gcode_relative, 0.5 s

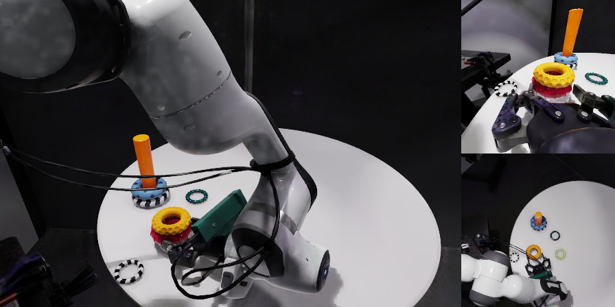R 462 -11 38, -19 95 -26, 98 20 -1, 88. Camera 184 -485 537, 60 64 -48, 72 -69 -1

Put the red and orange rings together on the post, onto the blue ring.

G91 G1 X-2.5 Y1.0 Z0.6 A0.0 B0.0 C0.0 S88.2
